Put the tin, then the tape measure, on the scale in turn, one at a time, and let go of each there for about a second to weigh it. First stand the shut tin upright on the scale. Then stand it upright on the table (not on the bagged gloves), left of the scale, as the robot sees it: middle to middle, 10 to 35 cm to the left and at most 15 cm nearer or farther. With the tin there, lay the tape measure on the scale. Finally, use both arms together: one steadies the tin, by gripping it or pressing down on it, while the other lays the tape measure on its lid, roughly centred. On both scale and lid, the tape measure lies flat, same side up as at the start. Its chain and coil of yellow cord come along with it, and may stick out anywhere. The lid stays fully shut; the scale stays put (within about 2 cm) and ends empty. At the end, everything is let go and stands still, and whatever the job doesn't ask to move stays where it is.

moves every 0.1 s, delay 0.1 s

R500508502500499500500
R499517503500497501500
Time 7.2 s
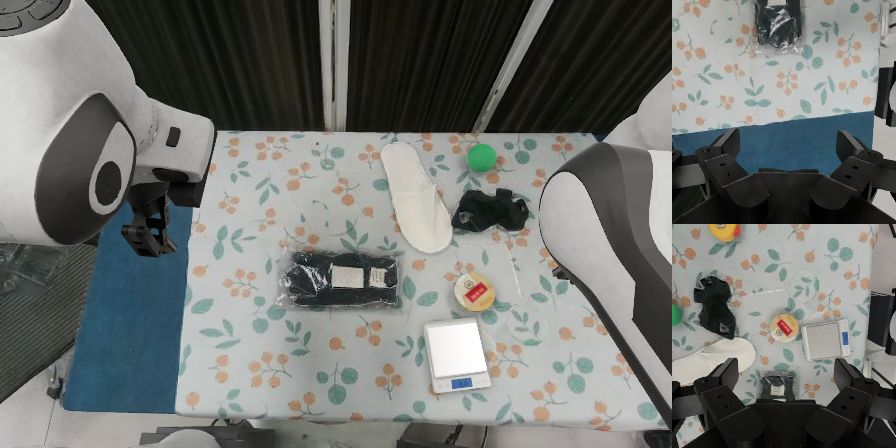C566 R573640305501600501494501400085e563555186 L449640313501600500490500401085e438556194

R498532506498488503500
R497546508496478505500
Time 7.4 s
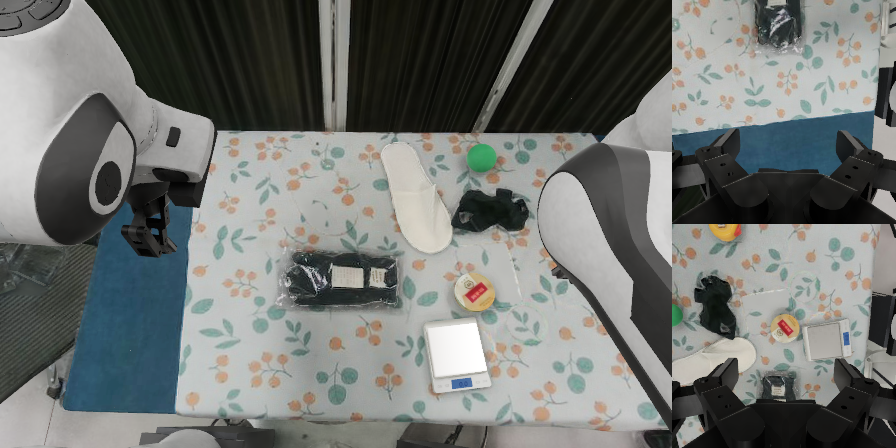C566 R573641306501600501496501400085e563555187 L449640313501600500490500401085e438556194

R496558510493467509500
R495566511492460511500
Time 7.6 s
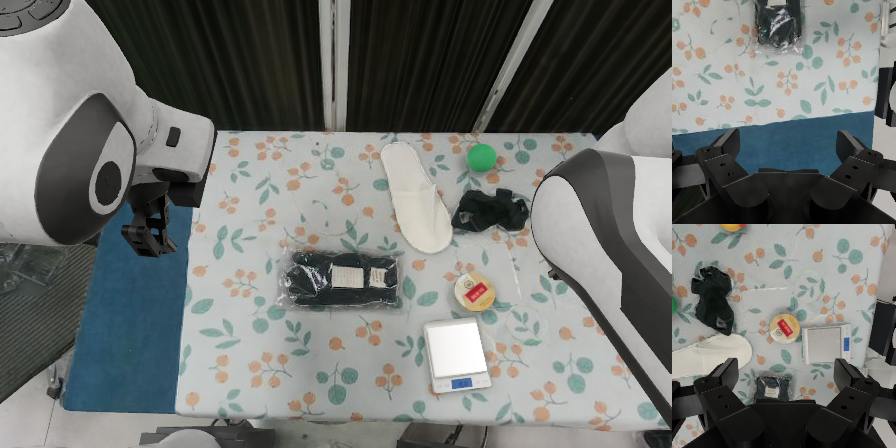C566 R573647307500600499507499400085e565553191 L449640313501600500490500401085e438556194

R494569512491455512500
R493569512490454513500
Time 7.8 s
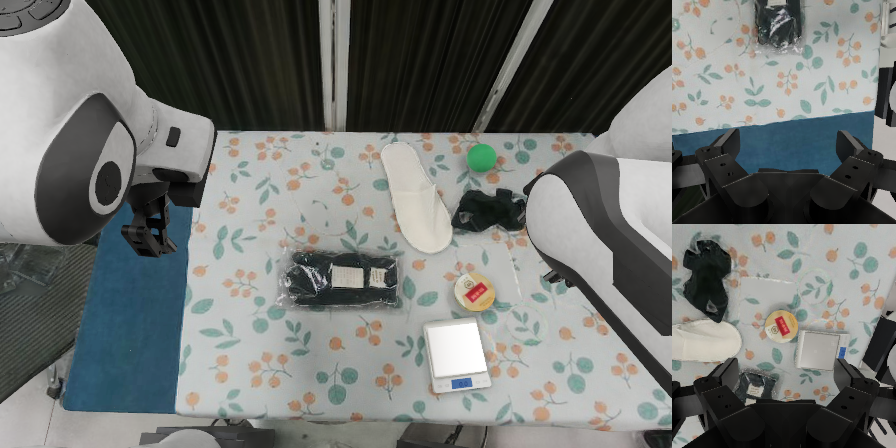C566 R573656308495600495528496404085e568551199 L449640313501600500490500401085e438556194

R493567512490453513500
R493563513490452513500
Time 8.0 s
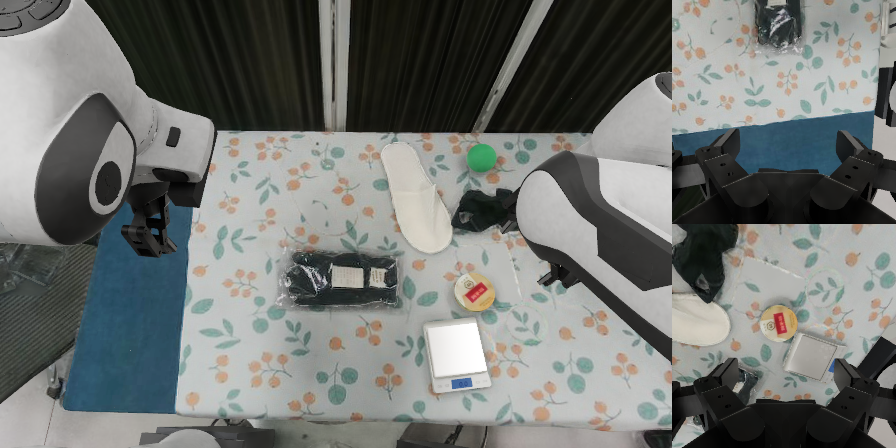C566 R572666308491599489550494414085e570549209 L449640313501600500490500401085e438556194

R495559513491453513500
R495557513491453513500
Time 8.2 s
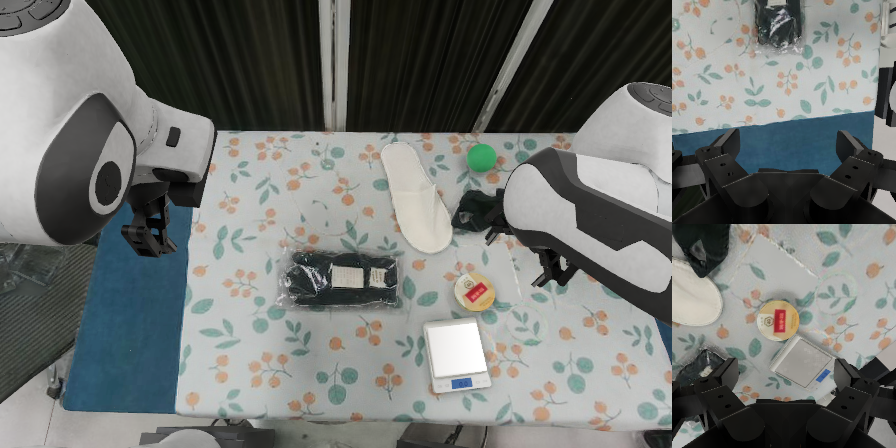C566 R571674309489598481570494429085e570548220 L449640313501600500490500401085e438556194

R495559510492461511500
R495562509494468509500
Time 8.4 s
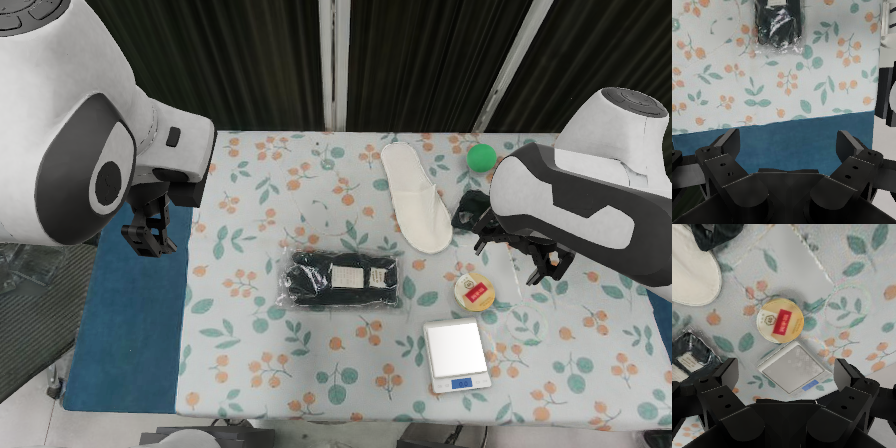C566 R571682309488596475585496447085e569549231 L449640313501600500490500401085e438556194

R495559505496480506500
R496555502497489503500
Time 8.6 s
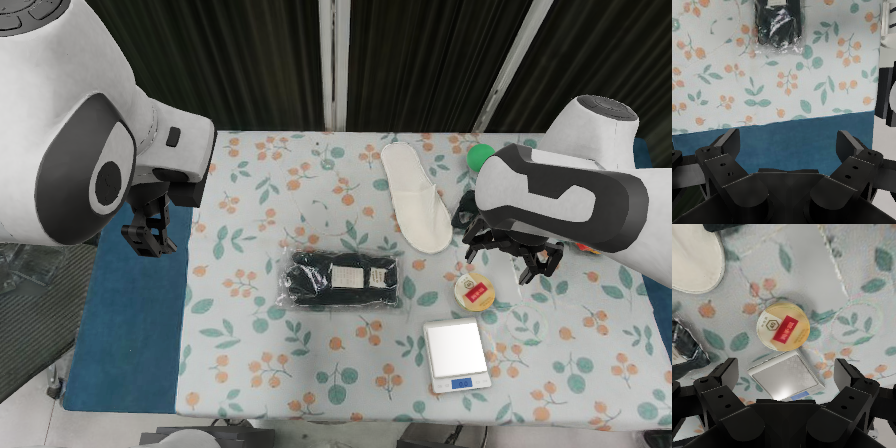C566 R570690310489595470592499461085e568550241 L449640313501600500490500401085e438556194

R496542500499495502500
R496531499
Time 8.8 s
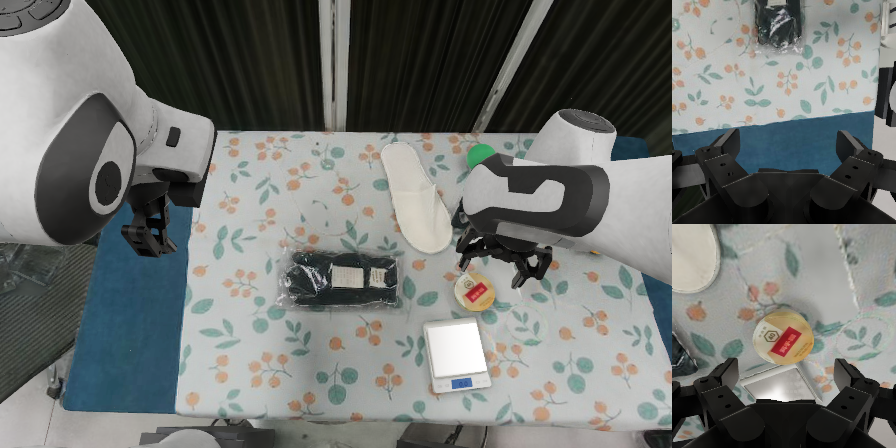C566 R570696310489594468594499465085e567552247 L449640313501600500490500401085e438556194

R496518501
R496510501
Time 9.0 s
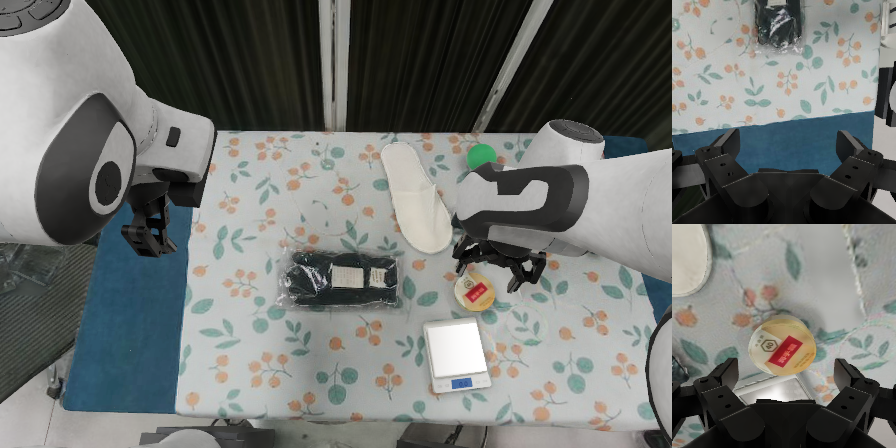C566 R570703309490594467594499467085e565554252 L449640313501600500490500401085e438556194

R496505502
R496503502
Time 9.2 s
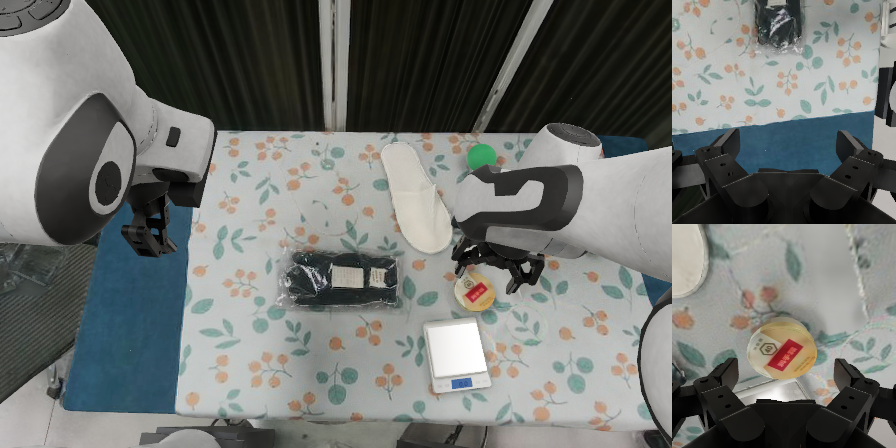C566 R570704309490594467594499467085e565554253 L449640313501600500490500401085e438556194

R496503502
R496503502
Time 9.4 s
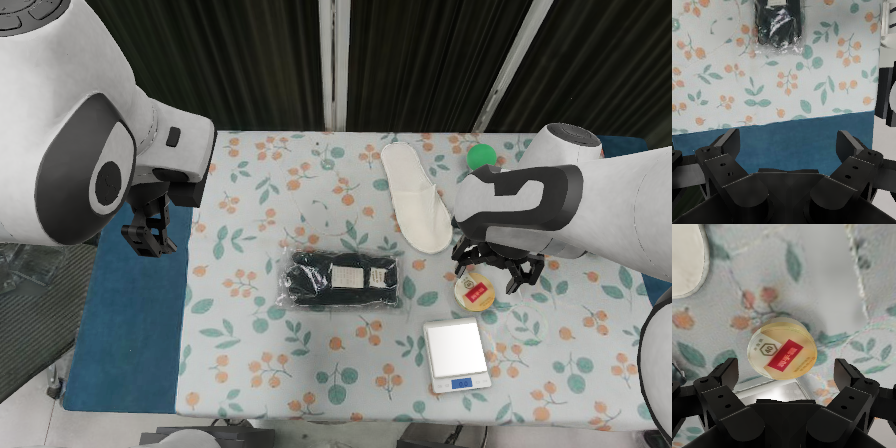C566 R570704309489594468594499467085e565554253 L449640313501600500490500401085e438556194

R496503501
R498502500
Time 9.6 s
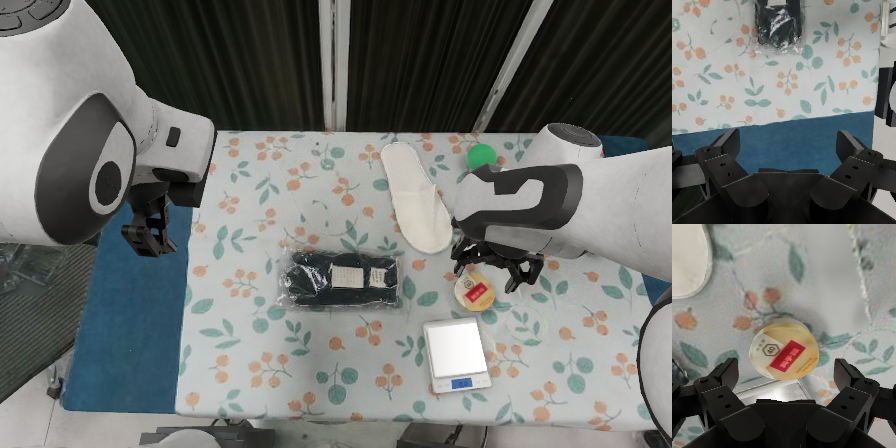C566 R569704310489594468594500467085e565554253 L449640313501600500490500401085e438556194

R499502500
hold
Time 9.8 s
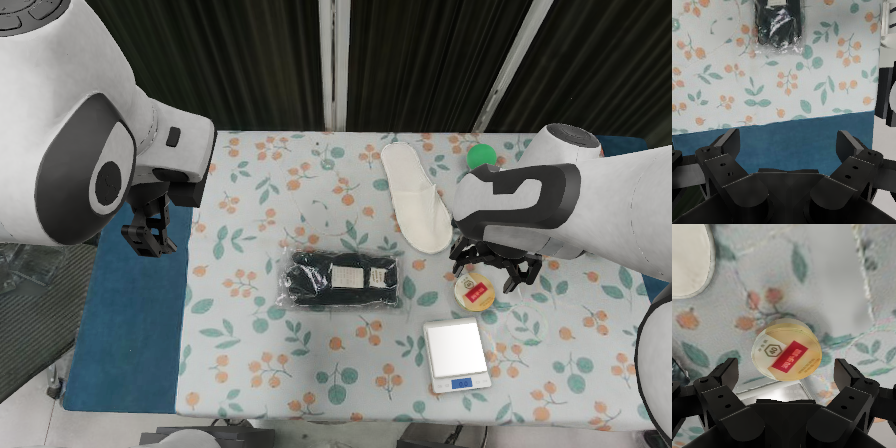C566 R569704310489594468594500467085e565555254 L449640313501600500490500401085e438556194

hold
hold
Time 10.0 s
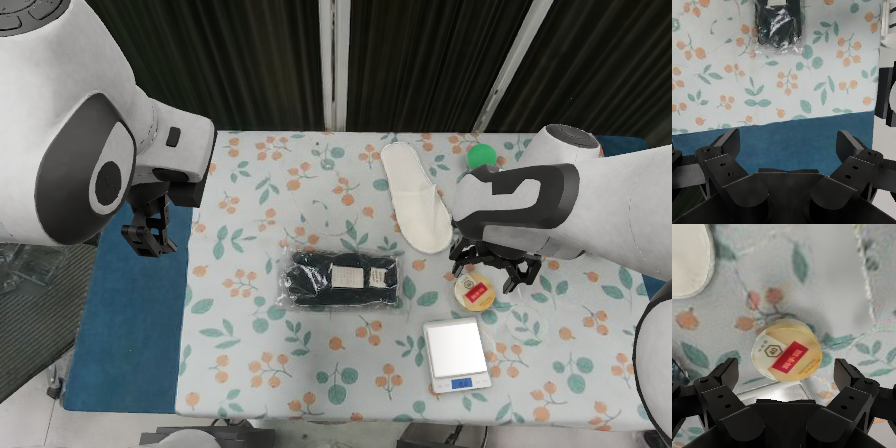C566 R569704310489594468594500467085e565555254 L449640313501600500490500401085e438556194

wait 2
R500505500
R499511499
R499516497
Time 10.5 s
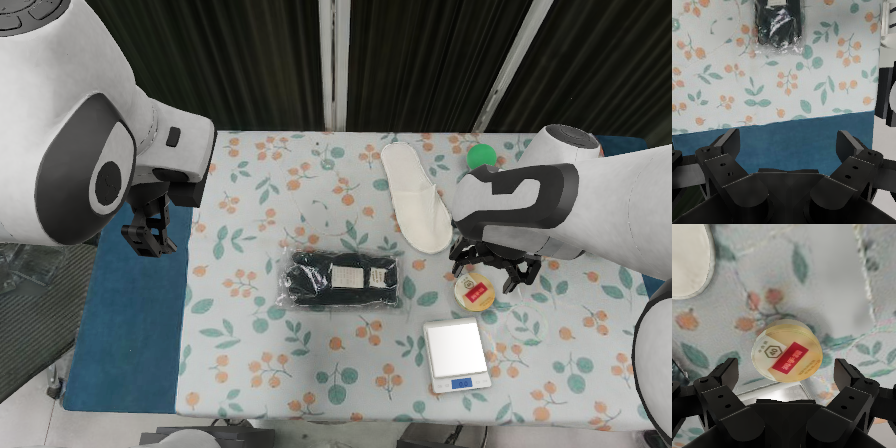C566 R569705310488594468594501467085e565555254 L449640313501600500490500401085e438556194

R498519495
R498519493
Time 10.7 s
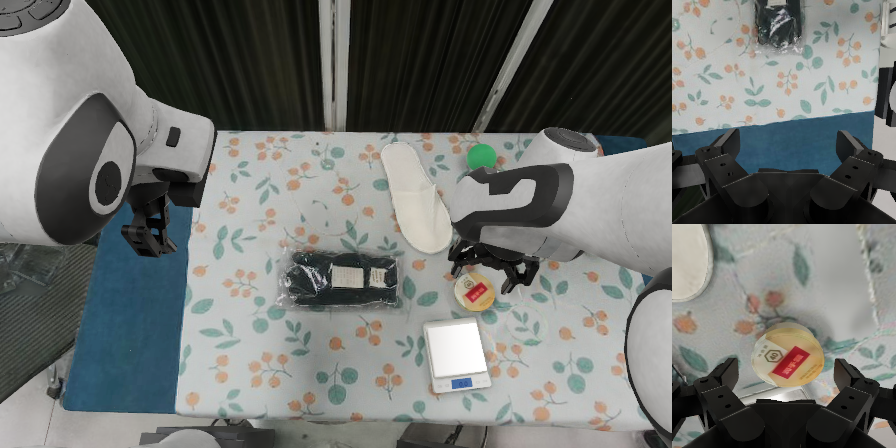C566 R568707310488594468594501467085e564556256 L449640313501600500490500401085e438556194

R498519492
R499517492
